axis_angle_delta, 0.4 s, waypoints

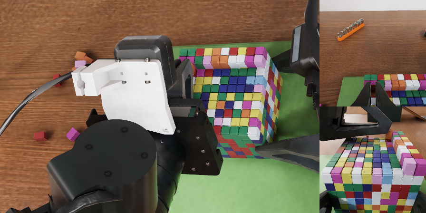R 326 10 28, -2 99 -14, 100 2 0, 81. L 334 83 83, 95 1 -32, 1 -100 0, 6. Camera 25 -203 698, 37 41 -83, 18 -91 -37

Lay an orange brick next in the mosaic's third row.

right position: 0.0 0.0 0.0; gripper: 7.8
left position: 0.0 0.0 0.1; rotation: -0.67 -0.74 0.06 0.3; gripper: 0.6
